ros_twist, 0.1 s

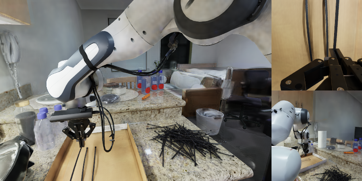R 567 396 68, -5 -1 -100, 27 96 -2, 6. Camera 21 402 426, 87 -43 -25, -44 -90 -2

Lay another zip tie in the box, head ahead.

twist: {linear: {x: 0.000, y: 0.003, z: -0.062}, angular: {x: -0.02, y: 0.04, z: -0.12}}
gripper: {position: 0.000}
